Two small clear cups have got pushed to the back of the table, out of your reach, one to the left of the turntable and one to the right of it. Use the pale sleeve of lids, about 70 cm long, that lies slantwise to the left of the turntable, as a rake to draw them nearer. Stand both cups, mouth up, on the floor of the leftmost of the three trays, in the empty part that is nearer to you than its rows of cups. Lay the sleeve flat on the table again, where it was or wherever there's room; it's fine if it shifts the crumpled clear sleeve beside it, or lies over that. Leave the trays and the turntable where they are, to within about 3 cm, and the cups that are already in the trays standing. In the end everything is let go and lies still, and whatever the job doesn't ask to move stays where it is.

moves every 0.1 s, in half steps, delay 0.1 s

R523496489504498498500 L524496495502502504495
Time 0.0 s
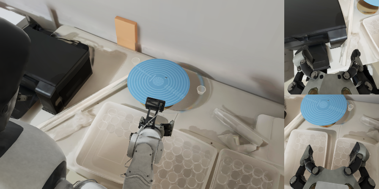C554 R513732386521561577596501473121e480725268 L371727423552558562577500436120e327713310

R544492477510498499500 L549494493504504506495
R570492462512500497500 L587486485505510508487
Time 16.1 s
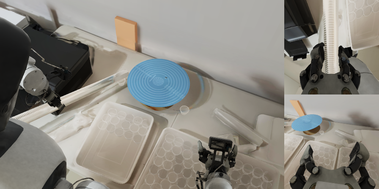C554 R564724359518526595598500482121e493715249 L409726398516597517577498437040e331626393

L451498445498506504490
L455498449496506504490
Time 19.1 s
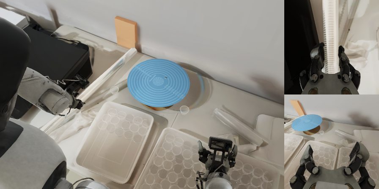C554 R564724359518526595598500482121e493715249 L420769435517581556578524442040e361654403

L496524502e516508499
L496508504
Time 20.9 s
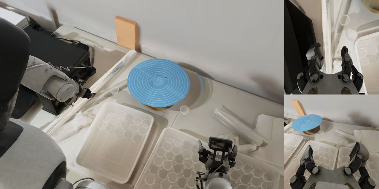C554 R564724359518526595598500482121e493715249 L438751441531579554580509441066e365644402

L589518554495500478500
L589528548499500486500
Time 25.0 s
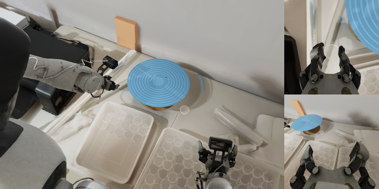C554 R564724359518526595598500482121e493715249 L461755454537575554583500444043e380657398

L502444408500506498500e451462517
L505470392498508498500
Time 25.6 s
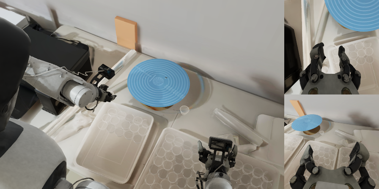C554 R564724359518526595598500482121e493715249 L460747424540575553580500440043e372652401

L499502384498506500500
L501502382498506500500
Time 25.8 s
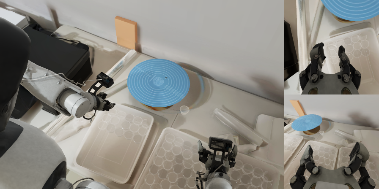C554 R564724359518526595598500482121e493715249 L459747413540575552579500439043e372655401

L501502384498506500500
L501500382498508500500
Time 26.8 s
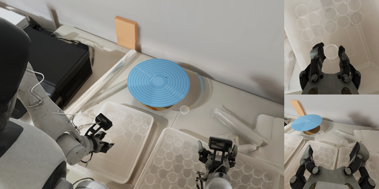C554 R564724359518526595598500482121e493715249 L459770380543576549576499434043e390668392

L500520500e531488486
L506502506
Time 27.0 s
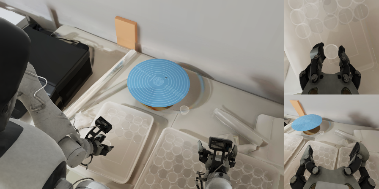C554 R564724359518526595598500482121e493715249 L458772379543576548576499435043e392669390

L502500506
hold
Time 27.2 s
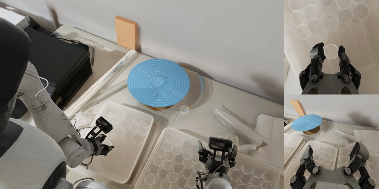C554 R564724359518526595598500482121e493715249 L459772380543576549576499435043e393668390

hold
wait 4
R494510526494498502494 L502498500500500500516
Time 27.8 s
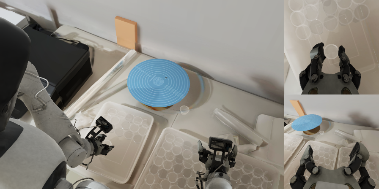C554 R564724359518526595598500482121e493715249 L459772380543576549576499435043e393668390

R489520551486496501494 L502498500500500500516
R481530583478492503485 L500498500500500500512
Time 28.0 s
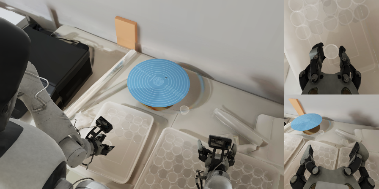C554 R564726363516530594598500483116e496715251 L459772380543576549576499435056e393668390

R478538601472490502488 L500498500e523478491
R475538611470488502481 L500474500e522458495
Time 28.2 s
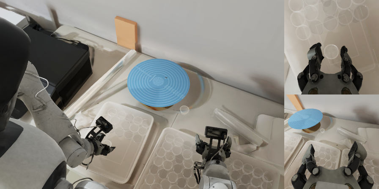C554 R562730372513540591599500485106e501714257 L458773380543576549576499435057e394666389

R477536613470488502487 L502448502
R479536615470490502482 L500420502
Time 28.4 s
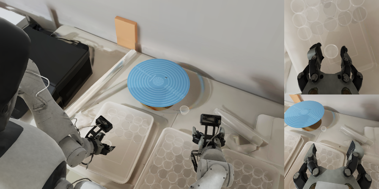C554 R559736386509553584600499490092e508713269 L459766380543576549575500434057e395660390

R479536615470490502488 L500400500
R477544611476492503486 L487394509e487396511
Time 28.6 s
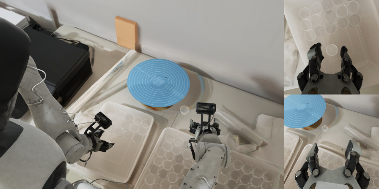C554 R557740394506561579600499493084e511712278 L458758380543576549576500435057e394654392

R477550609482494503492 L473396518502500496500e480386507
R478568597488496503494 L450412539
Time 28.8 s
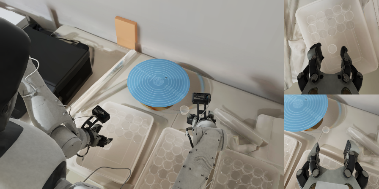C554 R555745404504566575600500495077e512710289 L456748382544575549576499434057e391645393

R482576589494496502500 L431428550502498498500
R486572565 L418440555502496498500
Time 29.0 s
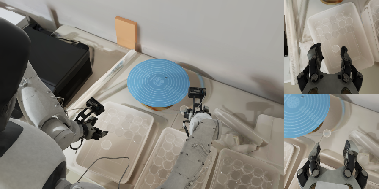C554 R554753413503567574600500496075e511709299 L450741387545574550575499434057e385636395

R487558549 L416444555504496498500e432412498
R492530526 L414446555e431410490
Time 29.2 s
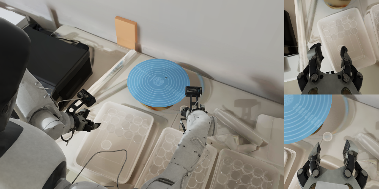C554 R553759418503568574600500496075e510708304 L443735392545573551576499435057e377628395

R493510510 L416444559504498498500
L416444559504496496500
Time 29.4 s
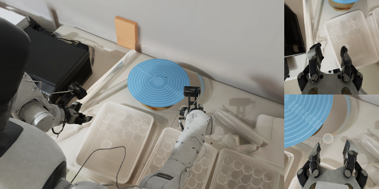C554 R552760419503568573600500496075e509707306 L435729398546572552575499434057e369620394

L414448555502494498500
L429456546
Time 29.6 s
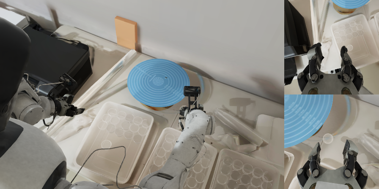C554 R552760419503568573600500496075e509707306 L427724403546571553576499435057e360614392

L444464539
L469482520
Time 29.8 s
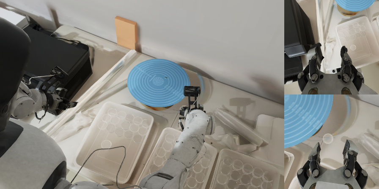C554 R552760419503568573600500496075e509707306 L421720407546571554576500436057e353609389

L486494507e484498497
L496502498e494504504
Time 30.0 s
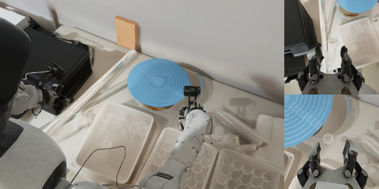C554 R552760419503568573600500496075e509707306 L421719408546570555577500436057e351608389

L498502498
hold
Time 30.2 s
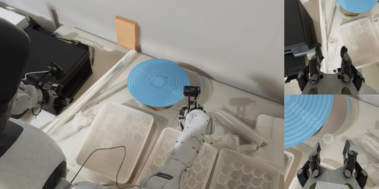C554 R552760419503568573600500496075e509707306 L420720408546571554577500436057e351609389

hold
hold
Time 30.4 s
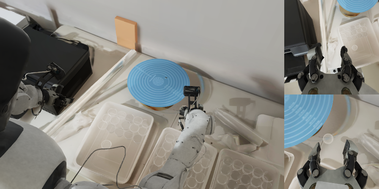C554 R552760419503568573600500496075e509707306 L420720408545571554577499436057e351609389

R495516512
R489532521
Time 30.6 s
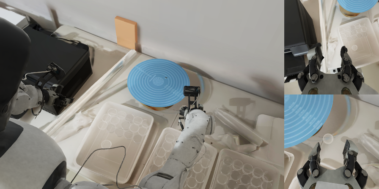C554 R552761420503568574600500496075e509707308 L420720408545571554577499436057e351608389

R482542527
R484544527
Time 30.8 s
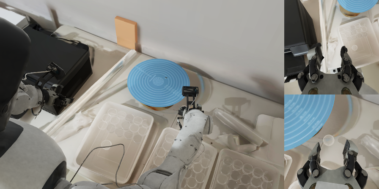C554 R551765423503568574600500496075e508706311 L420720408545571554577499436057e351608389

R484542527
R484540527
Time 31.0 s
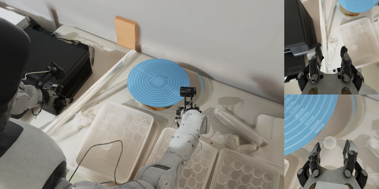C554 R549770425503568573600500496075e507704315 L420720408545571554577499436057e351608389

R491522515500502500494
R498506504500502500494
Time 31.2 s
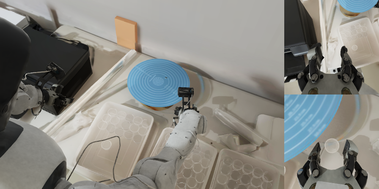C554 R548772427503568573600500496073e506702318 L420720408545571554577499436057e351608389

R502500500500500500488
R502500500500500500488
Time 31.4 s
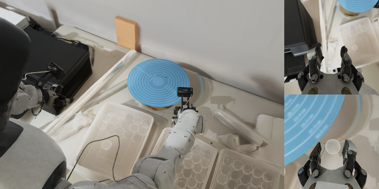C554 R548773427503568573600500496067e506702319 L420720408545571554577499436057e351608389

R502498500500500500488
R500498500500500500488
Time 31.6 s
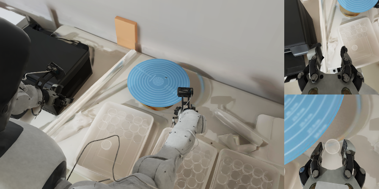C554 R548772428503568573600500496058e506702319 L420720408545571554577499436057e351608389

R500500500500500500488
R502500500500500500488
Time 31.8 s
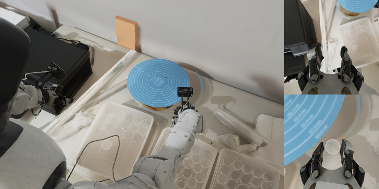C554 R548772428503568573600500496049e506702319 L420720408545571554577499436057e351608389

R502500498500500500488
R500500500500500500488
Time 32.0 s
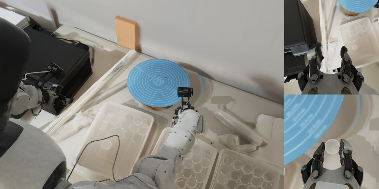C554 R548772427503568573600500496043e506702319 L420720408545571554577499436057e351608389

R500500500500500500488
R500500500500500500494
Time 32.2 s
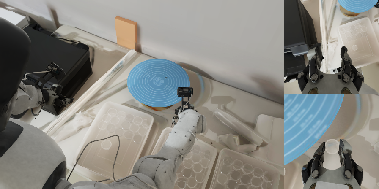C554 R548772427503568573600500496043e506702319 L420720408545571554577499436057e351608389

R500500500500500500494
R500500500500500500494
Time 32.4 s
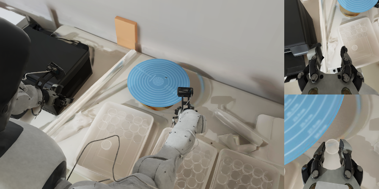C554 R548772427503568573600500496043e506702319 L420720408545571554577499436057e351608389

R500500500500500500504
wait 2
R507476490
R515452481
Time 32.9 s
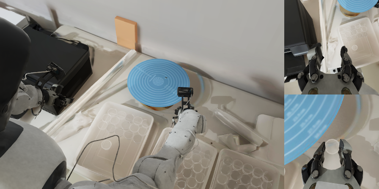C554 R548771427503569573600500496043e506703317 L420720408545571554577499436057e351608389

R528418470
R531402460
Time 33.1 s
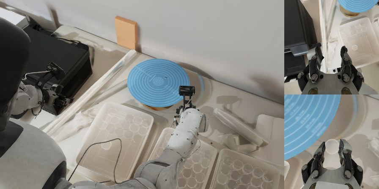C554 R550764424502569573600500496043e508705312 L420720408545571554577499436057e351608389

R507402448502502498500
R478414437502504500500
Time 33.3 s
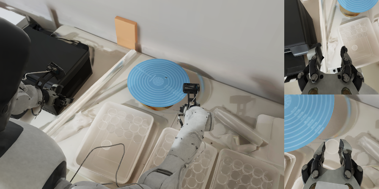C554 R552754419504568573600500495043e509708305 L420720408545571554577499436057e351608389

R434452434502506500500
R412480434502508498500
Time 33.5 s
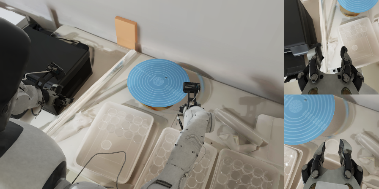C554 R547747413506568573600500492043e507712297 L420720408545571554577499436057e351608389

R392500435500504500500
R390502435500504500500
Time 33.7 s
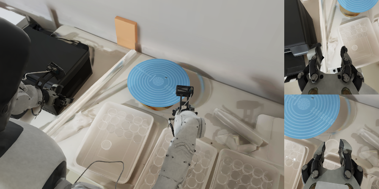C554 R537747406507568573599500490043e503717288 L420720408545571554577499436057e351608389

R392502437500506500500
R392504437500506500500
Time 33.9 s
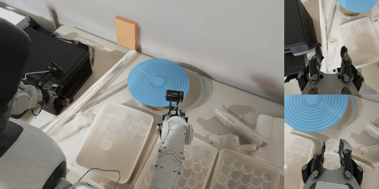C554 R527747400510568573599500487043e498720281 L420720408545571554577499436057e351608389

R392502437500506500500
R388504437500506502500
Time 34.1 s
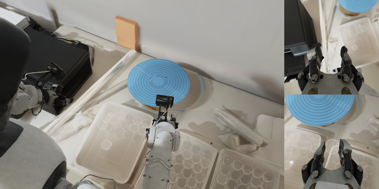C554 R517747394512568573599499484043e492722273 L420720408545571554577499436057e351608389

R388504439500506502500
R388504437500506502500
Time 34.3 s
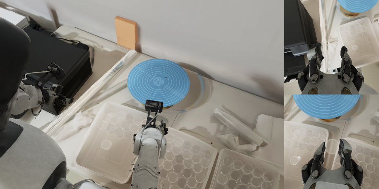C554 R507747388514568572598499481043e487723267 L420720408545571554577499436057e351608389

R388502437500504502500
R388502437500504502500
